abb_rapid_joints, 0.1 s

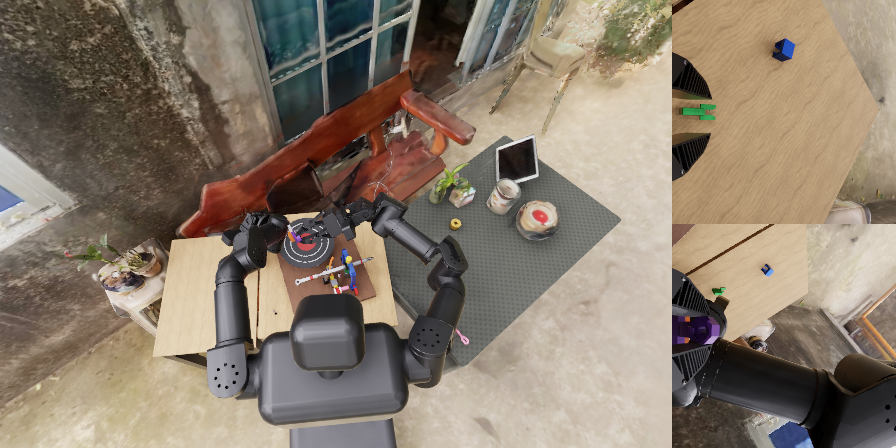R joints -67 -34 67 -82 -22 -34 55, 435 73 283, -20 93 -31, 55 36 75, 22. L joints -97 7 -150 -58 -140 -78 82, 433 353 71, -47 52 -72, 74 67 0, 29. Camera -93 -20 1300, 49 -3 -87, -9 -100 -2
T_ROB_R: MoveAbsJ [-66.5,-33.9,66.7,-82.1,-22.2,-34.0,55.2], vmax, fine, tool0;
T_ROB_R: g_MoveTo 21.9;
T_ROB_L: MoveAbsJ [-97.1,6.8,-149.7,-57.9,-139.9,-78.1,81.9], vmax, fine, tool0;
T_ROB_L: g_MoveTo 28.7;

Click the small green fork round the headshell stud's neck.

T_ROB_R: MoveAbsJ [-66.5,-33.8,66.4,-82.0,-22.1,-33.7,54.4], vmax, fine, tool0;
T_ROB_R: g_MoveTo 0.0;
T_ROB_L: MoveAbsJ [-96.9,6.3,-149.6,-58.2,-140.1,-77.8,82.0], vmax, fine, tool0;
T_ROB_L: g_MoveTo 28.3;
